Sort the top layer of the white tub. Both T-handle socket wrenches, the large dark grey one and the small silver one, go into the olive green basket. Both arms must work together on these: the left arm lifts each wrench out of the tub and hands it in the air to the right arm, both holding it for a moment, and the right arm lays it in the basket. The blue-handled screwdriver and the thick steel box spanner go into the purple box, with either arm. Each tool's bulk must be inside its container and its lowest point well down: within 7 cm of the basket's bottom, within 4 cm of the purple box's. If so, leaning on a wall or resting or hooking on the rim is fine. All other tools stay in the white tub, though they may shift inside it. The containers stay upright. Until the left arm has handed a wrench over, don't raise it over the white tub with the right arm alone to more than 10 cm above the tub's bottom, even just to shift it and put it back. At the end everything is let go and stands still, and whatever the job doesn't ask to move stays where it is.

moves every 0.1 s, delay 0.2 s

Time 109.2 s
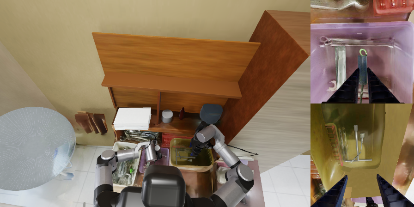C551 R569779357491600501494500400059e609712300 L506816358516596524598487485018e434736323

L501517499
L499509500500499501514
L500504499500500501513e503506497
L501500500500500500510e501505497
hold
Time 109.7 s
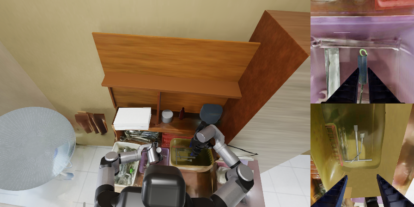C551 R569779357491600501494500400059e609712300 L508824358515596524598488486024e438740322

hold
hold
L500492500
L500484500
L502465501
L502452500
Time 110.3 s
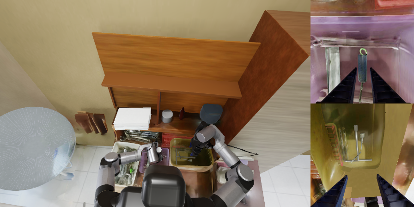C551 R569779357491600501494500400059e609712300 L508823358515596523598488486029e438740322

L503446495501501499531
L502448487501501499531
L502462489501501500518e496492503
L502475493e499496502
L502489496
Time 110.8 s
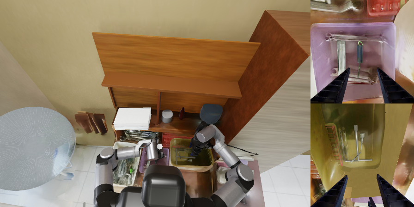C551 R569779357491600501494500400059e609712300 L507800355515596524598488486059e435731326

L501496499
hold
hold
hold
hold
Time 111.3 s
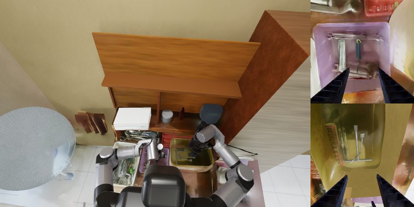C551 R569779357491600501494500400059e609712300 L508795353515596524598488486060e435730326

hold
hold
hold
hold
hold
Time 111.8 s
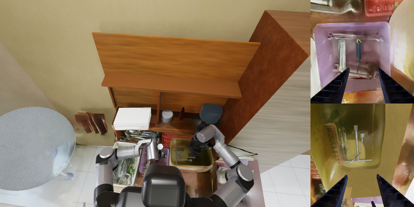C551 R569779357491600501494500400059e609712300 L508795353515596524598488486060e435730326

hold
hold
hold
hold
hold
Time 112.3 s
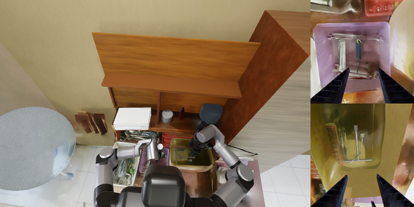C551 R569779357491600501494500400059e609712300 L508795353515596524598488486060e435730326

done
